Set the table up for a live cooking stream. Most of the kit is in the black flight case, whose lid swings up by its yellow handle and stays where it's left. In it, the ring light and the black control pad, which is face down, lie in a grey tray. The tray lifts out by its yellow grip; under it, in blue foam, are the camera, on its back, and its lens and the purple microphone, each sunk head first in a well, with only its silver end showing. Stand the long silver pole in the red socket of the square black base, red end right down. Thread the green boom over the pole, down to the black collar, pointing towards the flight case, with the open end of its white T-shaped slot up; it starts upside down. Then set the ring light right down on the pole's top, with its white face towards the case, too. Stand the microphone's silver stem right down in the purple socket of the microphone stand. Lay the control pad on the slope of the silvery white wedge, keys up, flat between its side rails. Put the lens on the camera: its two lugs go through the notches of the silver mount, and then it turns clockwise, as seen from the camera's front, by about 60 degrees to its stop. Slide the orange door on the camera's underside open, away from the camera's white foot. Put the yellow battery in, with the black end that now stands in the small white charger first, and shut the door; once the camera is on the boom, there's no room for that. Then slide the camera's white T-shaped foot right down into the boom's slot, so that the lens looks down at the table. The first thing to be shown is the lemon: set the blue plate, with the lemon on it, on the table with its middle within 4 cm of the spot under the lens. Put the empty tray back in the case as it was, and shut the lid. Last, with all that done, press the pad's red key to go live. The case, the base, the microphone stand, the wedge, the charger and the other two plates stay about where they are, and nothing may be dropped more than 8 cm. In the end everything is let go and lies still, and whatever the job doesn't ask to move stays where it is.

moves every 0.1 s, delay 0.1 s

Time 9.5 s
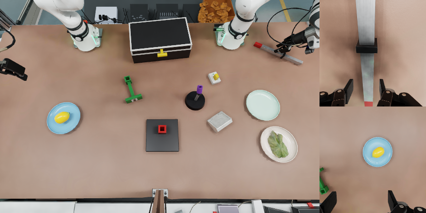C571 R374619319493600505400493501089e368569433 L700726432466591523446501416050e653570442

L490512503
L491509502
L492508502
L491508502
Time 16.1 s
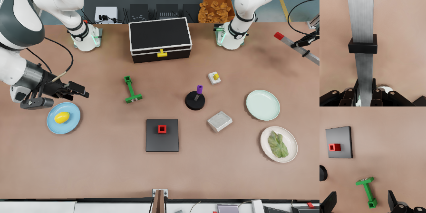C571 R420653314539592501408539503089e371570430 L698691410459589520427481434023e642566455

R535523497497500489500 L506483452491512509490
R539526496497500488500 L504481448490513509490
R532522498498500490500 L505484455491511508490
R533523498498499490500 L503485453491511508490
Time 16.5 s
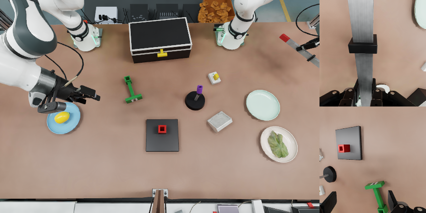C571 R432661313549587499413549503089e372571426 L698685398455587520422472444023e645567448

R535523496497500489500 L500486451490512508490
R539525495497500488500 L498485446489513509490
R532522497497500490500 L499488453490511508490
R533523497498500490500 L497489453490511508490
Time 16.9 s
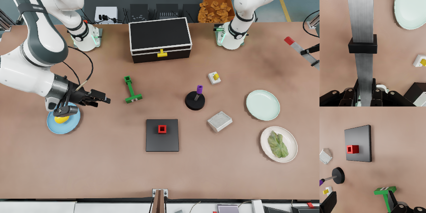C571 R442668312558581498419558502089e373573422 L697681388451585519419464455023e647568442

R535523496498500489500 L496490452489511508490
R539525495497500488500 L493489448488512509490
R532522496497500491500 L495491454490510507490
R533523496497501491500 L493492453490511507490
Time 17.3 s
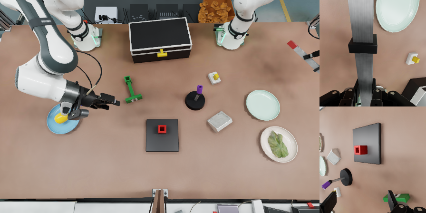C571 R451674312566575498425566502089e374576417 L695678379449584518417457464023e648569437

R535523495497501490500 L490493451489511508490
R539524494497501488500 L487493447488512509490
R532520494498500491500 L490494454489510508490
R534521492498500490500 L488496453489510508490
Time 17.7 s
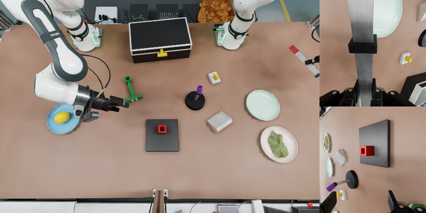C571 R461683312573568497432573501089e376580410 L691676367446582517417450476023e649571431

R537520489497501489500 L486496451488510508490
R542522488496501488500 L482496447487511509490
R535519489497501490500 L485497454489510508490
R524512490498501493500 L483498453488510508490
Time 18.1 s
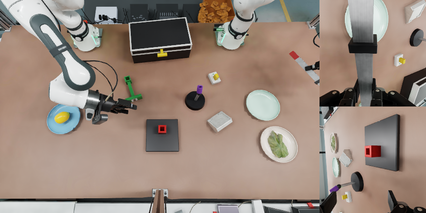C571 R470689311579561496439579501089e377584405 L687674358443581516418445485023e650573427

R514504489498501496500 L480498451487511508490
R508497490498501497500 L477498447486511509490
R506494492497501498500 L481498455488510508490
R505494494497501498500 L478499455488510508490
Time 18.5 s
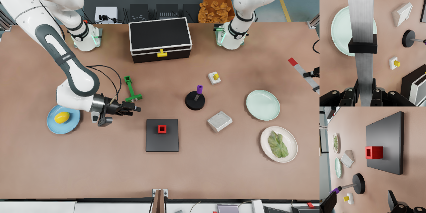C571 R473692310581558496442581501089e378588401 L680674348441579515420440497023e650575422

R505495496 L476499454487510509490
R504497497 L472498450486511509490
R503499498 L476499457488509508490
L474499457488509508490
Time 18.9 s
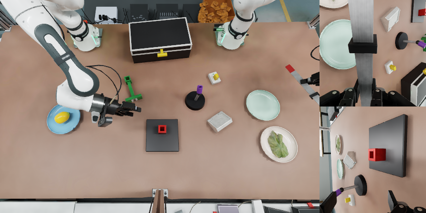C571 R474691309582557494443582499089e378588401 L673673338438577514423437509023e650577418

L471499456487509509490
L469499456486510509490
L474499461488508508490
L477500464489507507490
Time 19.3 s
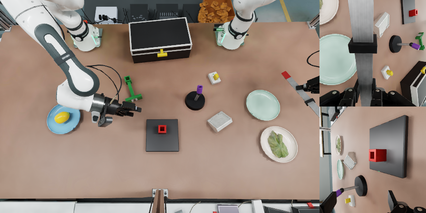C571 R474691309582557494443582499089e378588401 L665673330435575514428434520023e650579415

L480500467489506507490
L482500470489505507490
L484500472490504506490
L487500474491504505490
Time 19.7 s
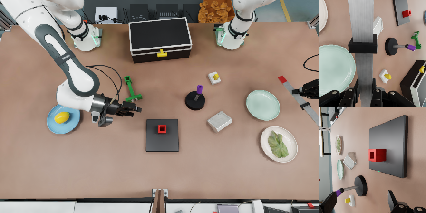C571 R474691309582557494443582499089e378588401 L658673325433573514431432527023e649580412

L489501474491503505490
L489501475491503505490
L490501475491502505490
L490502475491502505490
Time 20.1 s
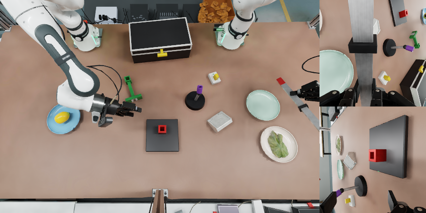C571 R474691309582557494443582499089e378588401 L656672323433573514433432530023e649581411

L491502475491502505490
L493502477492502504490
L495502479493501504490
L497502480493500503490
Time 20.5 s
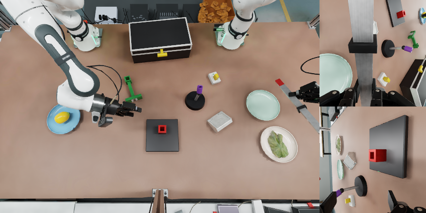C571 R474691309582557494443582499089e378588401 L654672321432572514434432532023e649581411

L498502481493500504490
L498502481493500504490
L498502481493500504490
L499503484494500503490
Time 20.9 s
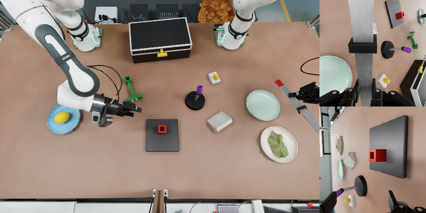C571 R474691309582557494443582499089e378588401 L653672320431571513435432534023e649581410

L501503489496500501490
L501501494
L501499498
L500498500
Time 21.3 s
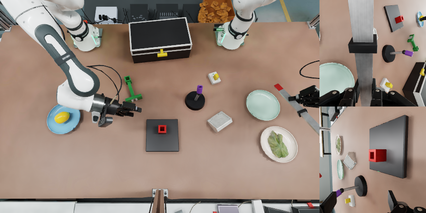C571 R474691309582557494443582499089e378588401 L653673316430571510436432537023e650583409

L500498501
L500498502
L500499502
L500499502
L499499502
L499499502
L499499502
L499499502
L487499494498502502490
L474499486495505503490
L463499478492507504490
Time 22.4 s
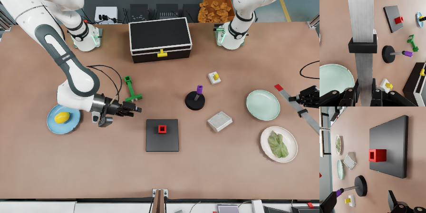C571 R474691309582557494443582499089e378588401 L652673315430570509437432538023e649583409

L470501481494506503490
L469503480494506503490
L468505478493506503490
L463506474491507504490
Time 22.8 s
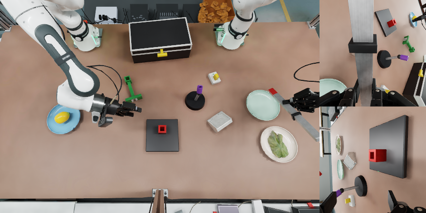C571 R474691309582557494443582499089e378588401 L641671310427568508443433547023e648583407

L470507478493506502490
L467508478493506502490
L465507477493506503490
L460506475492507504490
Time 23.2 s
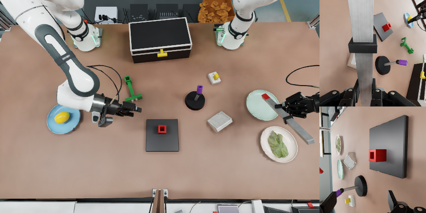C571 R474691309582557494443582499089e378588401 L630671305425566507448435556023e646584406

L467506479493506503490
L465506479493506502490
L463506479492506503490
L458505478491507503490
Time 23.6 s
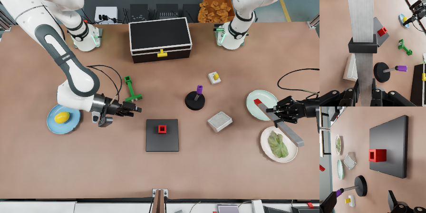C571 R474691309582557494443582499089e378588401 L619672300423564506454438563023e644585404

L465505481493506503490
L463506482493506503490
L461506482492506503490
L456506481491506503490
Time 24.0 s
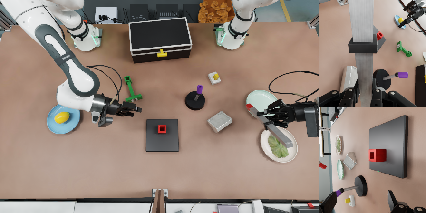C571 R474691309582557494443582499089e378588401 L609672297422562506459441570023e642586402

L462505484492505503490
L460505485492505503490
L458505486492505503490
L454505486491506503490
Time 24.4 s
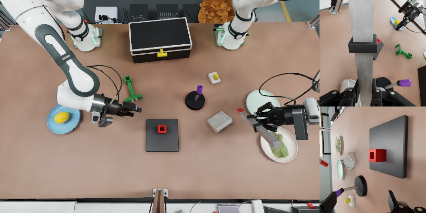C571 R474691309582557494443582499089e378588401 L596671293420560505465447577023e639586401

L464506489493504503490
L462506490493504503490
L461506491492505503490
L456505491491505503490
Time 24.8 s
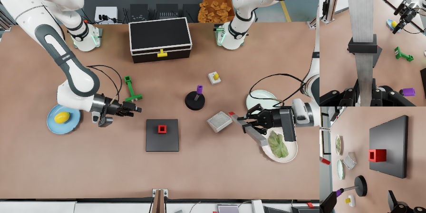C571 R474691309582557494443582499089e378588401 L585671291418557504471452583023e636587400

L450505493491505503490
L448505494491505503490
L447506495491505503490
L463506497494504503490
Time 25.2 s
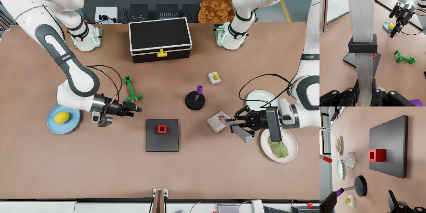C571 R474691309582557494443582499089e378588401 L570671289417555503477460589023e633588399

L463507498494504503490
L462506498493504503490
L455505498491504503490
L462505499493503502490
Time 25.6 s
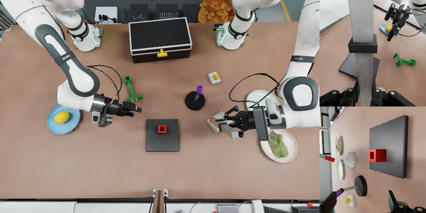C571 R474691309582557494443582499089e378588401 L561671289415553503481465592023e631589398

L459506500493503502490
L457506501493503503490
L453505501492504503490
L461506501493503503490
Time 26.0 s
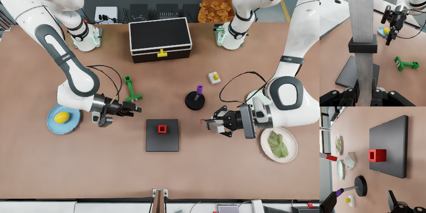C571 R474691309582557494443582499089e378588401 L549671289414551502485472595023e628589397

L459506501493503503490
L457505501492504503490
L452505501492504503490
L460504500493503502490
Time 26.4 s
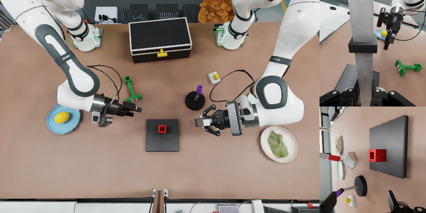C571 R474691309582557494443582499089e378588401 L538671291413549501489479597023e625590396

L458504498493503503490
L455503497492503503490
L450502496491504504490
L458503495493503504490
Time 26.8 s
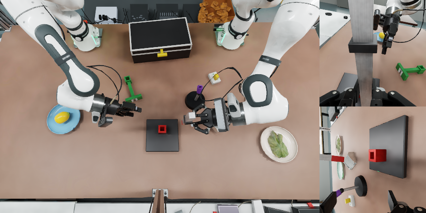C571 R474691309582557494443582499089e378588401 L524671293412548501494487599023e621591396

L456503495493503504490
L456504494493503504490
L456504494493503504490
L461504494494503503490
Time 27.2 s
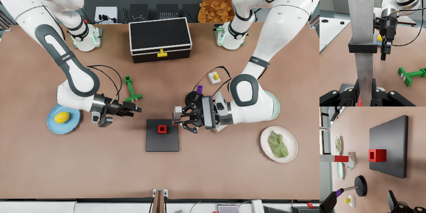C571 R474691309582557494443582499089e378588401 L514671293411546501497493600023e618594394

L469510494495502503490
L477514493496501503490
L482517493497501502490
L485517493498500502490
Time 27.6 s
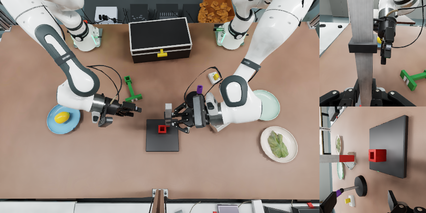C571 R474691309582557494443582499089e378588401 L507673294410544501500497600023e615597392

L486514493
L486512494498500502490
L485510495
L485510495
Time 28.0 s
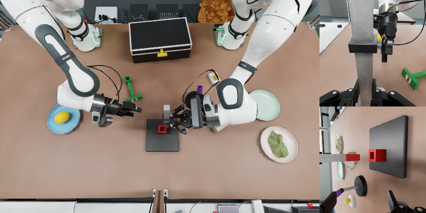C571 R474691309582557494443582499089e378588401 L505678293410544501500499600023e614599390

L485510495
L487508495
L489506495
L490504495
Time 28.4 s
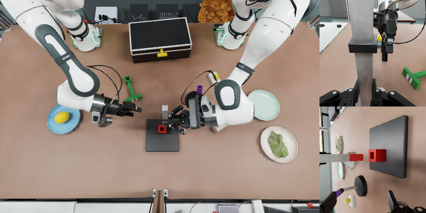C571 R474691309582557494443582499089e378588401 L504680294410544501500499600023e613601390

L491503495
L492502496
L494502497
L497501498
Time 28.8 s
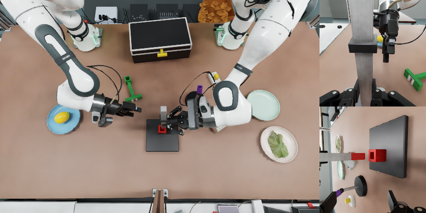C571 R474691309582557494443582499089e378588401 L502680293410543500500500600023e612602389

hold
hold
hold
hold
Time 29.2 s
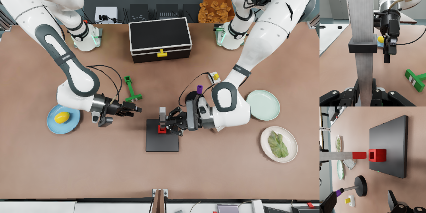C571 R474691309582557494443582499089e378588401 L501681292410543500500500600023e612603388

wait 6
L501505502500501500490
L501509502
L501512502
L501511502
L500512501
L500512501
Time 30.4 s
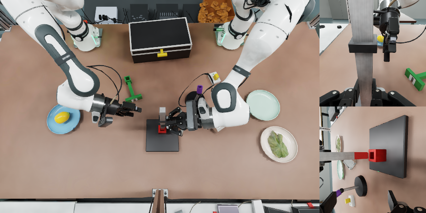C571 R474691309582557494443582499089e378588401 L501683292410543501501500600023e612604388

L500512500
L500512500
L500510499
L500507499
